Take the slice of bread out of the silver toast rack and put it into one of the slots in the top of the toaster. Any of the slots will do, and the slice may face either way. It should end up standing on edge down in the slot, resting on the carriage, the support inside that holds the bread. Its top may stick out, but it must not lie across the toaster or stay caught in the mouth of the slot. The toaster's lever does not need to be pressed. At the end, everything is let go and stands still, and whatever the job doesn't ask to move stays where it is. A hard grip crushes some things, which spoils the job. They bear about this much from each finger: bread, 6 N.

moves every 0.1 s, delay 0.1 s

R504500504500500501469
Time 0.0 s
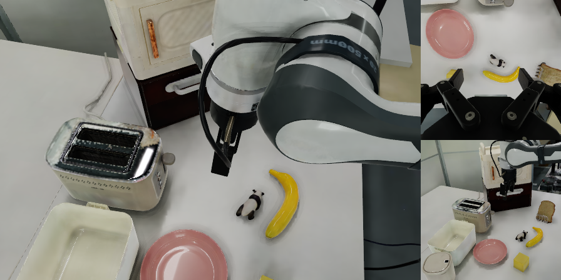C555 R505630330494599508524494597089e621573284

R509500508500500501469
R521500519500500503470
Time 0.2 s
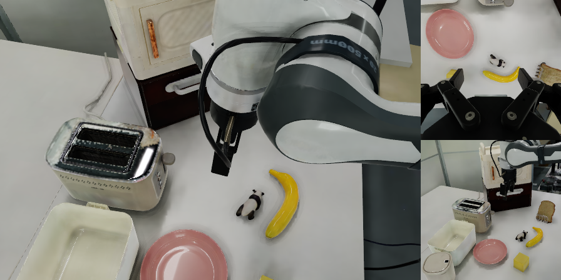C555 R505631331494599508525494597071e621573284

R531500528500500505487
R546499539501500508500
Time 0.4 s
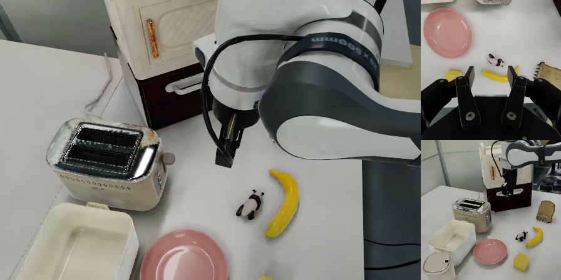C555 R508631335493599509525493597058e623572284

R557499544500501510500
R565499547500501511500
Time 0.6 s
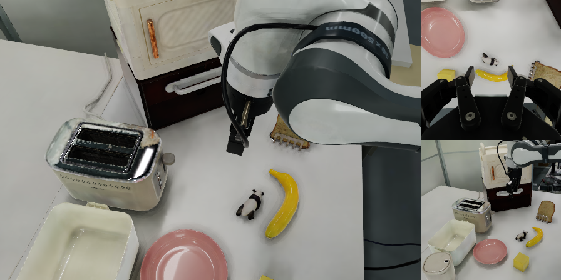C555 R514631343490599509527493596058e628571283

R568500547500500512500
R568500546500500512500
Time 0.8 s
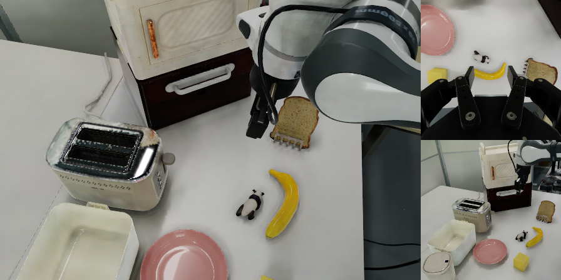C555 R524631352486599510528494596058e634570281

R567501546500500513500
R564502545500500513500
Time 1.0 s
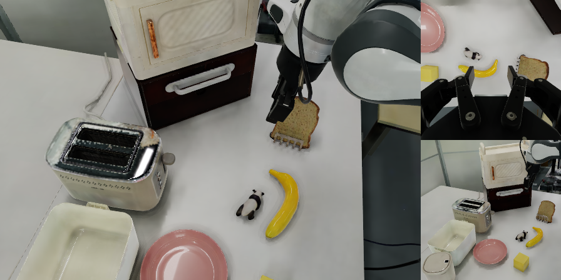C555 R534631360482598510529496596058e640570280

R562502545501500512500
R554501539501499511500
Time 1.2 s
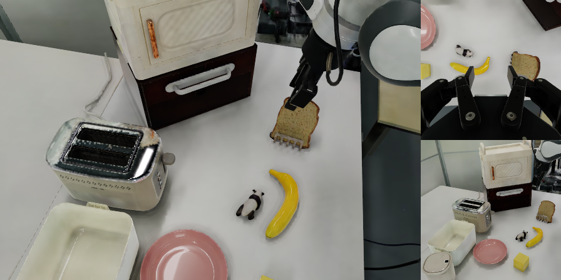C555 R544631368477597510530497595058e645570278

R546500533501499510500
R532500523501499509500
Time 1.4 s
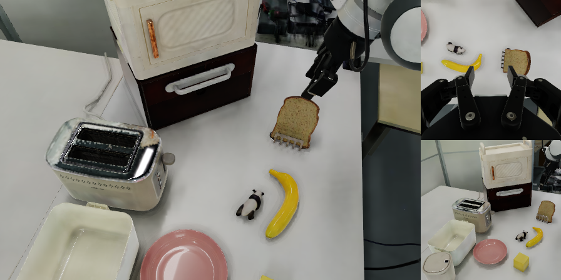C555 R552631375473596510531498595058e648570277

R521499515501499507500
R510499507501499505500
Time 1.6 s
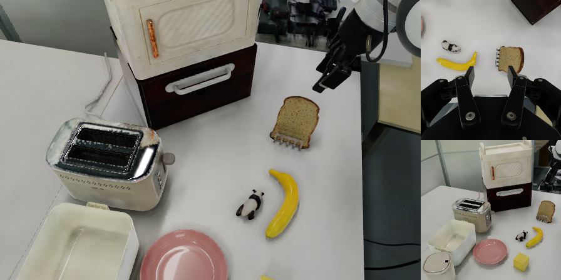C555 R557632378471595511531499595058e650570277

R503498502501498504500
R500498500501498504500
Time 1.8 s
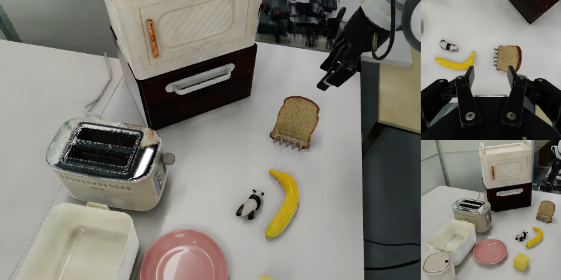C555 R558632379470595511531499595058e650570277

R500498499501499504500
R500498499501499503500
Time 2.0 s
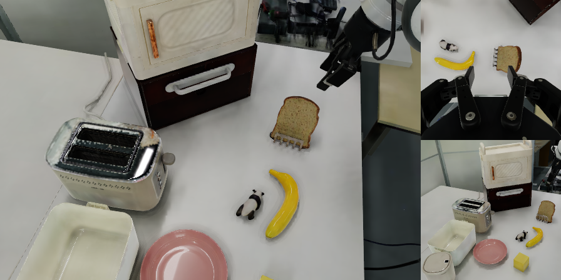C555 R557632379470595511531499595058e650570277

R500498499500499503500
R501498499
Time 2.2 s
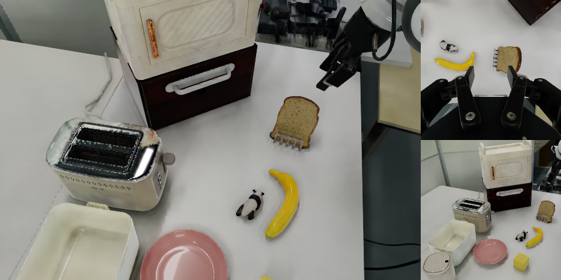C555 R557632379469594511530499595058e651570277

R501498500
hold
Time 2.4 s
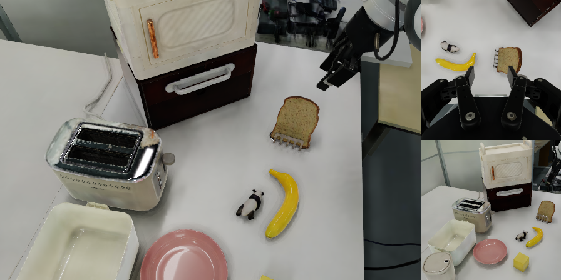C555 R557631379468594511530500595058e651570276

hold
hold
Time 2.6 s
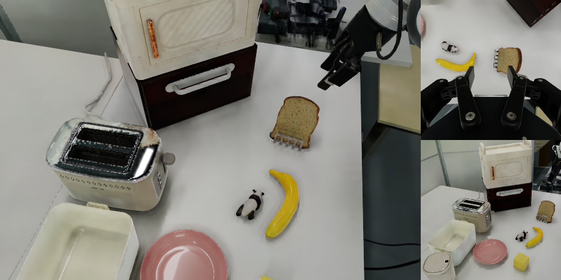C555 R558631378467594511530500595058e651570276

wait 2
R502504505499501502500
R504508509498501503500
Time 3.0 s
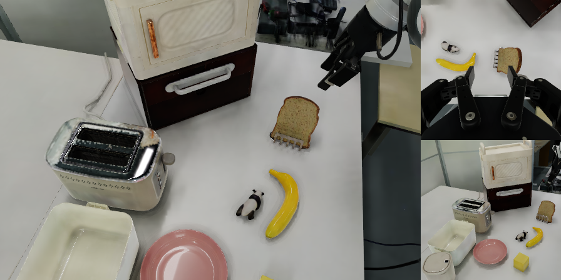C555 R558631379467594510530500595058e652570276

R510518520496502507500
R514526529494503510500
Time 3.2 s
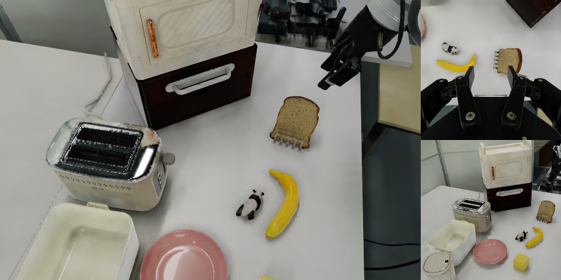C555 R559633380464593509531502595058e652571277

R518540541491504515500
R521550549489505517500
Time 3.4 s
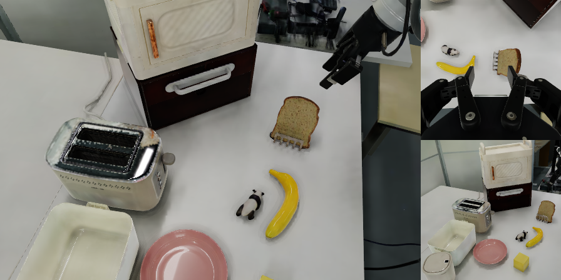C555 R562637385457590506532509594058e651571279

R518560552488506519500
R513565551488506519500
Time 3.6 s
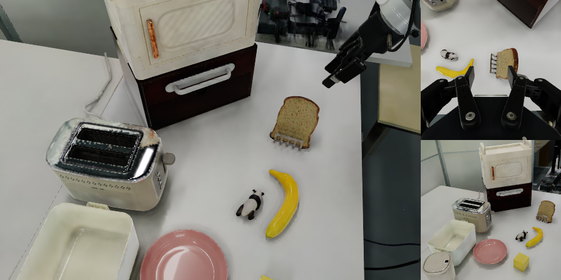C555 R566645392447585501533520592058e649571283

R501563540490505516500
R492559530492504513500
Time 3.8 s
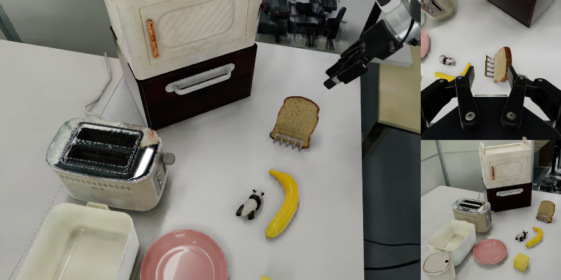C555 R569654399437578499535529589058e644571289

R484545516494502508500
R482532506495500506500
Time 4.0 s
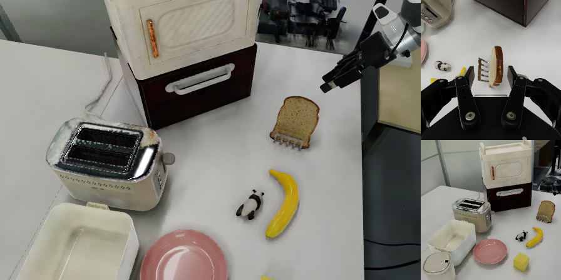C555 R568663402432574499536534587058e639572294

R484515501496498503500
R488504499498497502500
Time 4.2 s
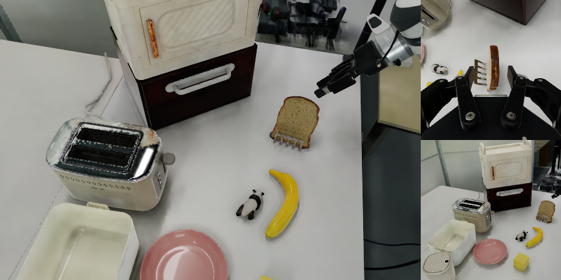C555 R567668403431572498536536586058e635572296

R491497498498497501500
R492494498499497501500
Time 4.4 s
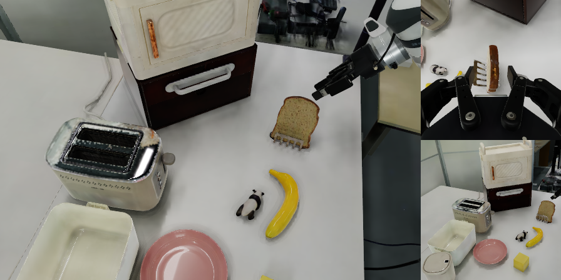C555 R566668403431572498535536586058e635573297

R492495498498497500500
R492495498498497500500
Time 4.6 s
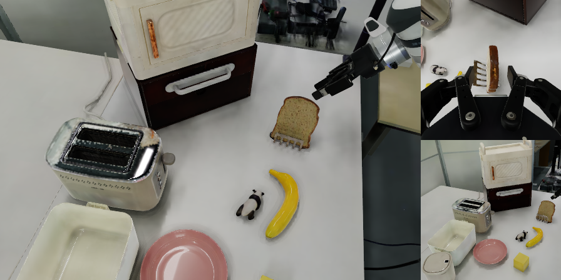C555 R566668402431572497535537586058e635573297

R494496499
R496499501
